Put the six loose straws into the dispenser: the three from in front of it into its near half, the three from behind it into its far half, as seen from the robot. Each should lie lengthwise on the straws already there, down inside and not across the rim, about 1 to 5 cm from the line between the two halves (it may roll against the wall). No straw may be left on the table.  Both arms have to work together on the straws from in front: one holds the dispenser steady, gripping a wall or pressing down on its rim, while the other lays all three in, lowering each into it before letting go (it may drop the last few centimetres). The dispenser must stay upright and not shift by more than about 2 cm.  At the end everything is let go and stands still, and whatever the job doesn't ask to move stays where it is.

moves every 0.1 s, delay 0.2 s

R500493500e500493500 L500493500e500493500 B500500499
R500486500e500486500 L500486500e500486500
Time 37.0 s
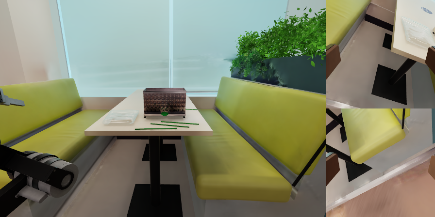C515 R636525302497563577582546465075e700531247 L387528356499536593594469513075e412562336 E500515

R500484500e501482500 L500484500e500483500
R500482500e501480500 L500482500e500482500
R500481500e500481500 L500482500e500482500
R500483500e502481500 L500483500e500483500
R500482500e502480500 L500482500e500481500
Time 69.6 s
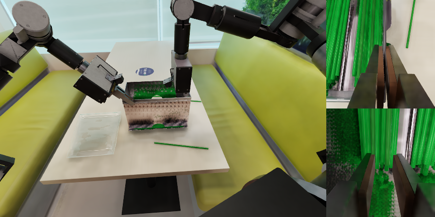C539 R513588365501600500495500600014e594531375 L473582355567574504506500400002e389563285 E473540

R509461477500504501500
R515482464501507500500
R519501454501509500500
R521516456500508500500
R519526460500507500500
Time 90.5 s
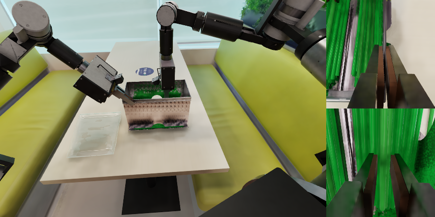C539 R502597379500600500494500600015e584534375 L473582355567574504506500400002e389563285 E473540

hold
hold
R500483500
R500466500
R499453500
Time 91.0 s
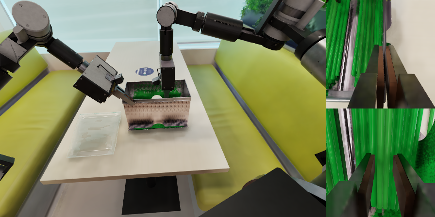C539 R502596380500600500494500600015e584533374 L473582355567574504506500400002e389563285 E473540

R499445500
R499454515497499500485
R500465530494498500485
R500494539489498500500
R499518545485498499500
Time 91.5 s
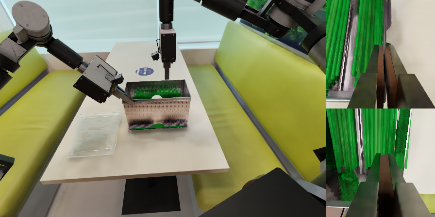C539 R503571386501600495493505600000e576525369 L473582355567574504506500400002e388563285 E473540

R500537531483498498500
R500550515482499498500
R500555501482500498500
R499556490483500498500
R500545490487500499500
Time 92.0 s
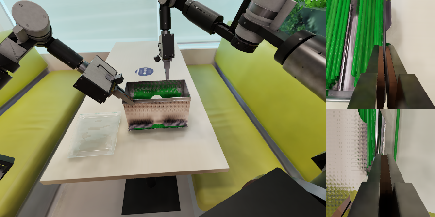C539 R503591400504593464491537593000e557536367 L473582355567574504506500400002e388563285 E473540

R500535491490500499500
R500519495495500499500
R498504498
hold
hold
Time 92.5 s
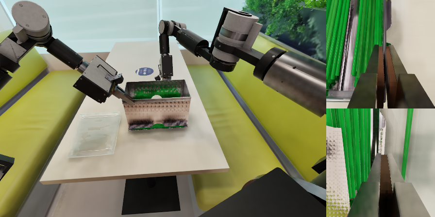C539 R504606396505587450492550586000e546547365 L473582355567574504506500400002e388563285 E473540

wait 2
R500510500
R500521500
R500522497
R501518495e533516521
R503513496
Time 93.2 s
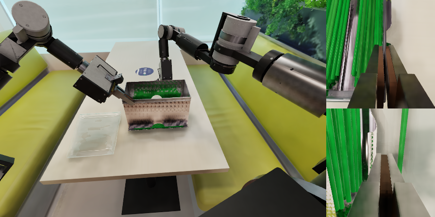C539 R503612396505587451491550586000e549551367 L473582355567574504506500400002e388563285 E473540

R502508496
R501505498
R501503499
R500501504504499501500
R499501509509499501500
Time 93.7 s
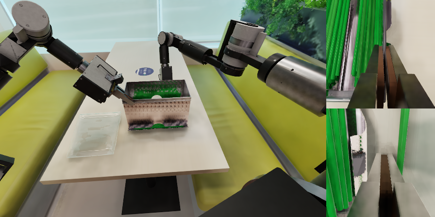C539 R504617394505587450491550586000e560555373 L473582355567574504506500400002e388563285 E473540

R499500510511500501500
R500500511511501501500
R500500511510501501500
R500500511510500501500
R503491509507498501500
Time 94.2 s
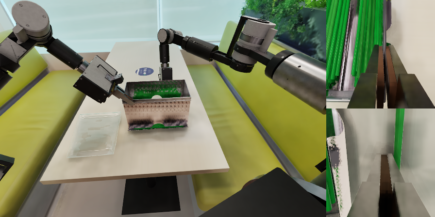C539 R503617399503595468490532594000e568552375 L473582355567574504506500400002e388563285 E473540

R505481507504497501500
R511483509507494502514
R517489511511490503514
R520490512512489503507
R521489512511490503500
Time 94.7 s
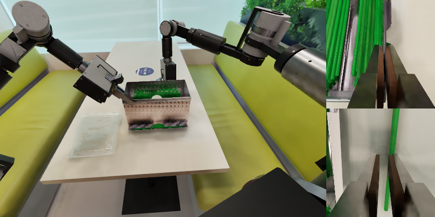C539 R506612404503598481482520596010e576548377 L473582355567574504506500400002e388563285 E473540

R518491511510491502500
R515492510509492502500
R509495505505495501500
R503498501
hold
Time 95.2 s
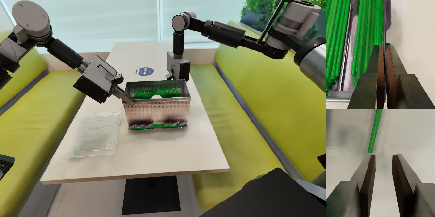C539 R516607409500600500464500593014e592543378 L473582355567574504506500400002e389563285 E473540

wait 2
R502500499498505500500
R503500498495509499500
R503500497494511499500
R503500495494512499500
R503500496495511498500
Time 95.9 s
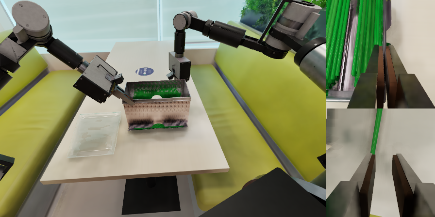C539 R517607408501600495473505596014e592543378 L473582355567574504506500400002e388563285 E473540

R502500497496510499500
R501500498497505500500
hold
hold
hold
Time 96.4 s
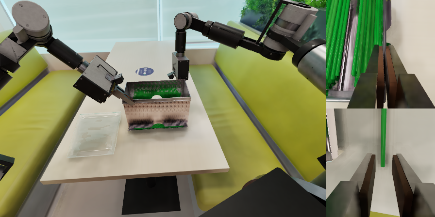C539 R518607407501599487488513598014e591545378 L473582355567574504506500400002e388563285 E473540

hold
R500510499
R500521497501500499500
R501522497
R501518498
R501513498
R501508499
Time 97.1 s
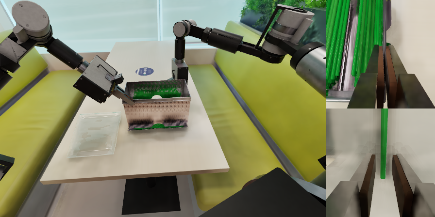C539 R518615406502599488488512599014e592548379 L473582355567574504506500400002e388563285 E473540

R501505500
R500503499
hold
hold
R500500501500500500486
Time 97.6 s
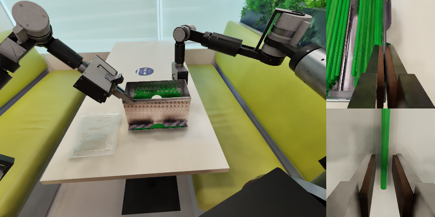C539 R518618405502599488488512599014e592549379 L473582355567574504506500400002e388563285 E473540

R500500501500500500486
hold
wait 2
R500488501
R500476503
R499473503
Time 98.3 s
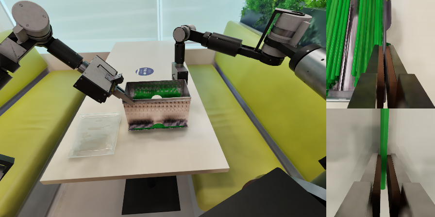C539 R518616406502599488488512599004e592548379 L473582355567574504506500400002e388563285 E473540

R499475503
R499486502
R499496501
hold
hold
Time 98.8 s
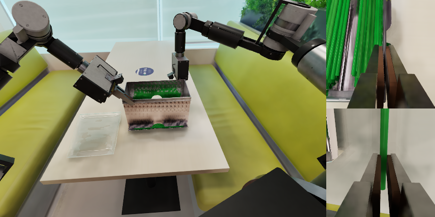C539 R518607407502599488488512599004e589542378 L473582355567574504506500400002e388563285 E473540

hold
R499482502
R499464504
R493452502503501501496
R487445499505503501496
R484446490506503501496
R484450481507503501496
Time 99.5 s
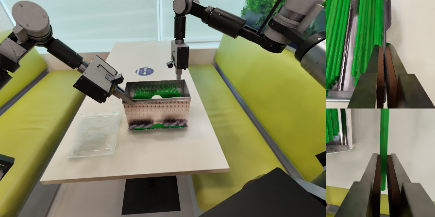C539 R516591408501600490489510599004e587536375 L473582355567574504506500400002e388563285 E473540

R489462468505503501496
R493473458504502501496
R499485455
R502494454
R502513469
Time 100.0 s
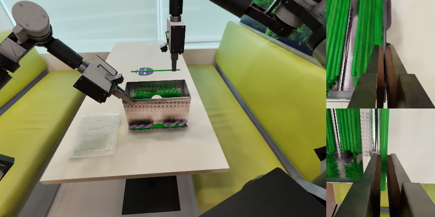C539 R510570389500600500494500600004e586524371 L473582355567574504506500400002e388563285 E473540

R502529483
R502535492
R501537498
R501536500
R501534500
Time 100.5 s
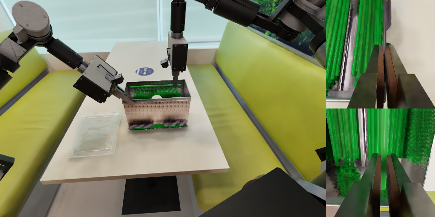C539 R510582379500600500494500600004e591527373 L473582355567574504506500400002e389563285 E473540

R501528500
R501522500
R500512500500500500514
R500504500500500500510
hold
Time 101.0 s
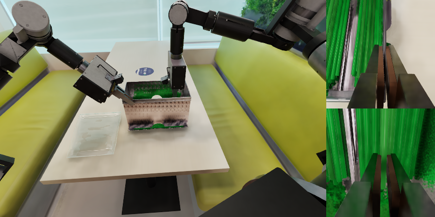C539 R510597379500600500493500600011e593535376 L473582355567574504506500400002e389563285 E473540

hold
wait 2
R500484500 L500499500500500500525
R500468500 L500499500500500500525
R499455500 L492490499501500500510
R499448500 L483481499
